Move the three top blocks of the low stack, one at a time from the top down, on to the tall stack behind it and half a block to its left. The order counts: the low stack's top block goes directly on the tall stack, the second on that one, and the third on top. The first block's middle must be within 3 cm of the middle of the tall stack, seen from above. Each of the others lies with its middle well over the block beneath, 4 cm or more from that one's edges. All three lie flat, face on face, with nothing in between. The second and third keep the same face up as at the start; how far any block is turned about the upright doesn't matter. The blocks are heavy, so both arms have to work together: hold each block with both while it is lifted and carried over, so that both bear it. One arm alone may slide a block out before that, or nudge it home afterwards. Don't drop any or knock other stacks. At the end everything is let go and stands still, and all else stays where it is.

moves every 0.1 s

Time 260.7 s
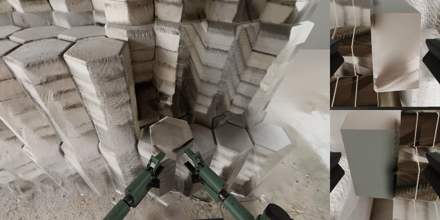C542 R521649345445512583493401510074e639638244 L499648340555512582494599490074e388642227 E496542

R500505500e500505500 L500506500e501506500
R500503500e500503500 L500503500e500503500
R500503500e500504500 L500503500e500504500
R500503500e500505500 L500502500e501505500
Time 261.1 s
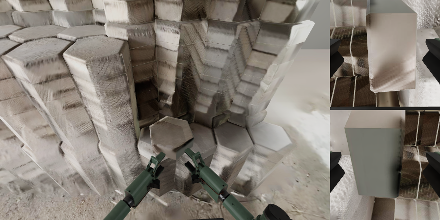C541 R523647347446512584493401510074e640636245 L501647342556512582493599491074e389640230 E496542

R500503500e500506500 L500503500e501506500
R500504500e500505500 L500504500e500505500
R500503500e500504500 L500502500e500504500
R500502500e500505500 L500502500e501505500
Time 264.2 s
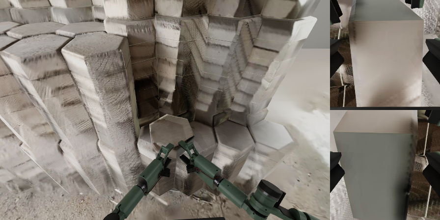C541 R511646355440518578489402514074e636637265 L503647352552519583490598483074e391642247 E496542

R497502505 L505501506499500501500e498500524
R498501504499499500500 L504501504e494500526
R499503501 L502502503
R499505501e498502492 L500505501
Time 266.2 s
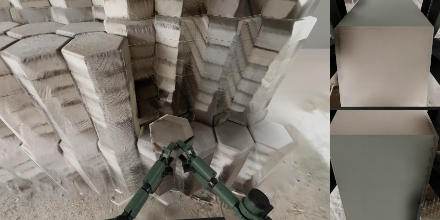C541 R508648359438498578501400499073e613640236 L506648357553500585500600500073e387640268 E496542

R500500500500501500488 L500500500500500500488
R500501500500500500488e505501504 L500501500500500500488
Re506501505
hold
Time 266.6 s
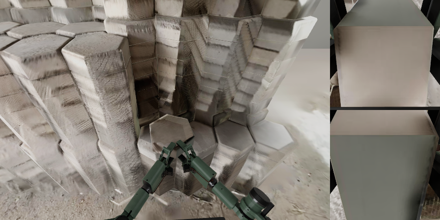C541 R508648359438499579501400499073e613640236 L506648357553500585500600500073e387640268 E496542

hold
hold
hold
R500496500 L500496500
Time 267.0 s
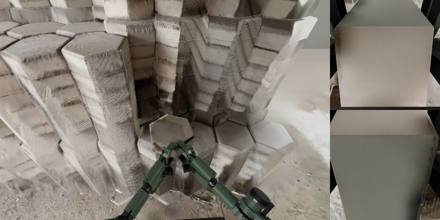C541 R508648359438499579501400499073e614640236 L506648357553500585500600500073e386640268 E496542

R500492500 L500492500
R500493500 L500493499
R500493499 L499494499
R499496498 L499495498
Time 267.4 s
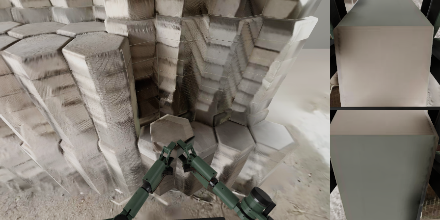C541 R508647359439500579501400501073e617640238 L507647356553502584500600498073e386640267 E496542

R498499497 L498497498e495499505
R498499497 L497498498501501500490e493498506
R497499497 L496498498
R495498497501501499490 L494498497501501500490
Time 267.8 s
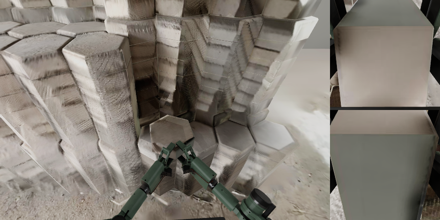C541 R507647357439501579501400501073e615640237 L506647355555502584499600498073e383640268 E496542

R494498497 L493498497500502500490
R493499496501502499490 L492497497
R492498495 L491498496501501500490
R491498494 L491498496501502499490
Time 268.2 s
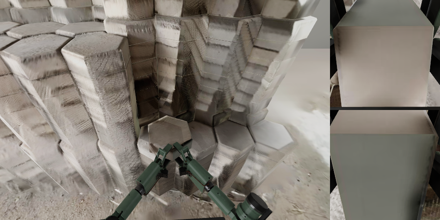C541 R504647355441501581500400501073e609640232 L502647353557502582499600498073e378639268 E496542

R492498495501501500490 L491498497
R492499495e480497485 L491498497501501500490
R491499495501502499490 L491498497501502500490
R491498495 L491497497
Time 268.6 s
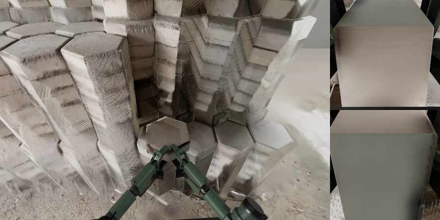C541 R501647354443501582500400501073e601639226 L499648352560502580499600498073e373638269 E496542

R491497495 L491497497501501500490
R492498495501501500490 L491498497500502500490
R492498495e477494484 L491498497
R491498495501501499490 L491497497501501500490
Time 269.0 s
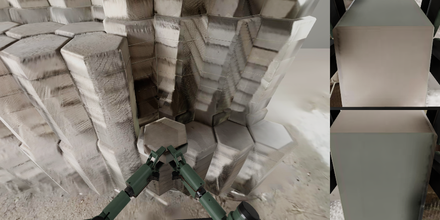C541 R498647352444501583501400502073e593636221 L496647350562502579499600498073e368637269 E496542

R491498495 L491498497
R491498494501501500490 L490498497501501500490
R491498494501502500490 L491498496500502499490
R491498495e486494492 L491498497
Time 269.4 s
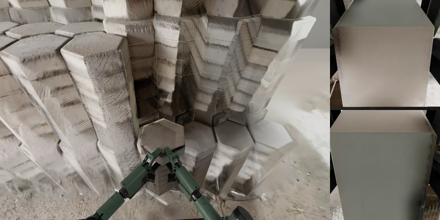C541 R494647350447501584500400501073e582632215 L492648348564502577499600498073e362636269 E496542

R491498495e493497497 L491498498501501500490
R491497495501501500490 L491498497
R491498495 L491497497501501500490
R491498495501501500490e491495495 L491497497501502500490
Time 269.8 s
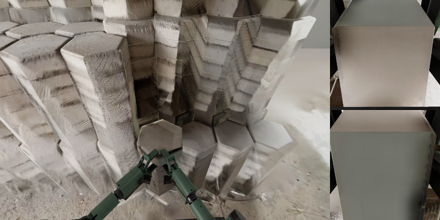C541 R491647348448501585500400501073e577630212 L489648347566502575499600498073e358634269 E496542

R491497495e493496496 L491498497
R491497494500501500490 L491498497500501500490
R492498495 L491497497500501499490
R491498495501501500490 L491498497501501500490
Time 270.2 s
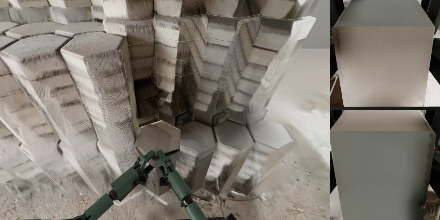C541 R488647346449502586500400501073e575629211 L485648345567502574499600498073e353632269 E496542

R491497495 L491498497501501500490
R493498496501501501490 L492499497
R493500496 L493499498501501500490
R496503498 L495503500
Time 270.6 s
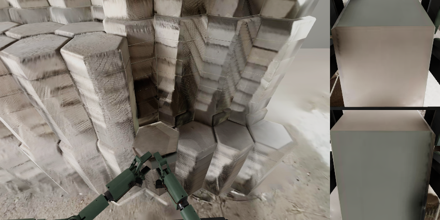C541 R485648344450501587500400500073e575629212 L482648344569502573499600499073e349630270 E496542

R498506500 L497506502
R499506500500501500508 L499505502500500499508
R500504501 L499504501
R500502501500500501514 L500502501500500500514
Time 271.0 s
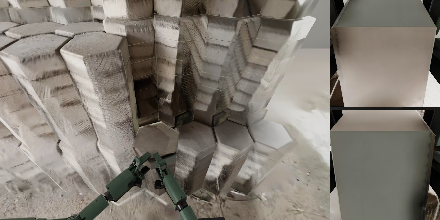C541 R484648344451499587501400499073e575630213 L482648344569500572500600500073e349630271 E496542

hold
hold
hold
hold
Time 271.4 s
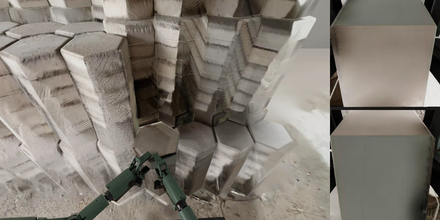C541 R484648344450498587501400499074e575630213 L482648344569500572499600500074e349629271 E496542

R502500499 L498500499
R502500497 L497500498
R503500495 L496500496
R504501494 L495500494
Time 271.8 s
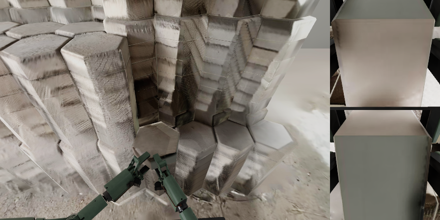C541 R484648343450498587501400498074e576629212 L480648344569500573500600500074e348629270 E496542

R504501494e510502498 L495500494
R504501494e510502499 L496500495
R504501495 L497500495
R503501495 L497500495
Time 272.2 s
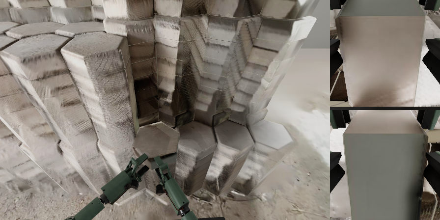C541 R486648340450499587500400499074e578629211 L478649342568501573499600500074e346628269 E496542

R503500496 L497500496
R503500496 L497500497
R503500497 L497500496
R502501497e507502501 L497500496
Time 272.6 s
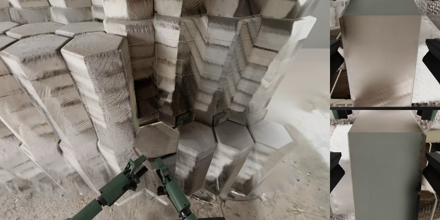C541 R487649338450499587500400499074e580629209 L477649341568501573499600500074e345628268 E496542

R502501496e508502501 L498500497
R503501496 L498499497
R503500497 L497499496
R503500497 L497500496
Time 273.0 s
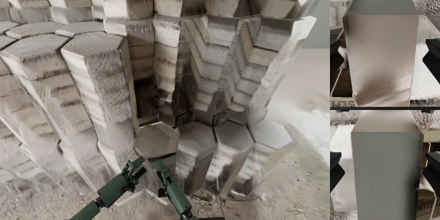C541 R487649337450499587500400499074e582629209 L476649339568501573499600500074e344627267 E496542

R503500496 L498500496
R502501496 L498500496
R502501497 L498500497
R501500499e505502502
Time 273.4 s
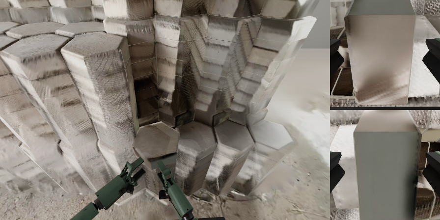C541 R488649335450499587500400499074e583629208 L475649338568501573499600500074e343627266 E496542

Re505503503
hold
hold
hold
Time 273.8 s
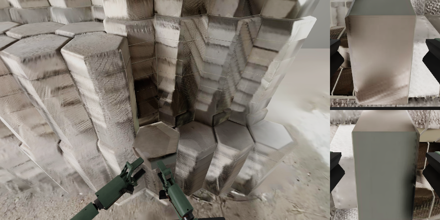C541 R488648335450499587500400499074e584629208 L475649338569501573499600500074e343627266 E496542

hold
hold
R506500500499499499500 L494499502
R512500500 L489499504499500501500
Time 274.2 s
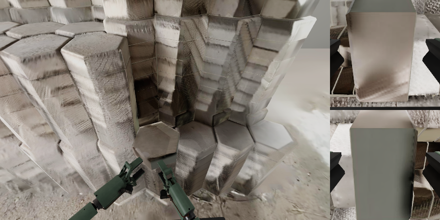C541 R490648336450499586500400499074e586630209 L473648338569501573499600500074e341626267 E496542

R513499499500499499500 L487499504
R513501499499498499500 L486499504499500501500
R513501499 L487500504498500501500
R510501499499499499500 L490500503
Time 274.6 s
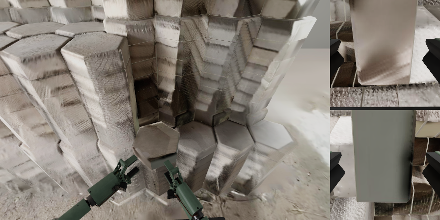C541 R496648335448501585499400500074e593630209 L468648340569503573498600498074e336623267 E496542

R510501500499498499500 L490499505499500501500
R513500502499498499500 L489499507
R514500503499498499500 L489499508499501501500
R513500503499498499500 L489499508499501502500
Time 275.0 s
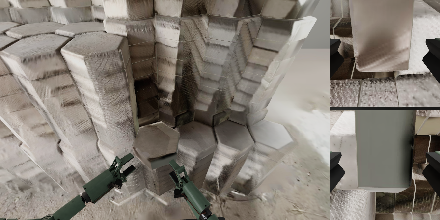C541 R501648336446503584497400502074e601631210 L463648343569506572496600496074e332619268 E496542

R513501503499498499500 L489499509499500502500
R512501505 L492499510
R511500507499498499500 L493499512498500501500
R511499508499498499500 L494499513
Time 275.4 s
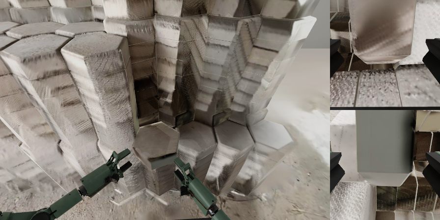C541 R506648338443505582496400503074e609632214 L460647347569509572494600493074e329616270 E496542

R511500509499498499500 L494499512499500501500
R511500509 L495498512
R507500506499499499500 L496499508
R505500507499498499500 L498500505499500501500
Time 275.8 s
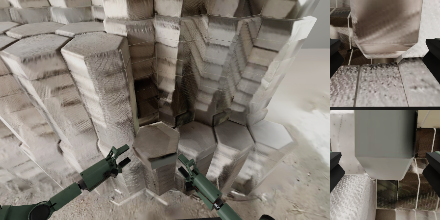C541 R510648341442507581495400505074e615634219 L458647351569510572493599492074e328614272 E496542

R506500510 L498500506
R506500511499498499500 L498499506
R505500510 L498500505
R505500510500499499500 L498500504
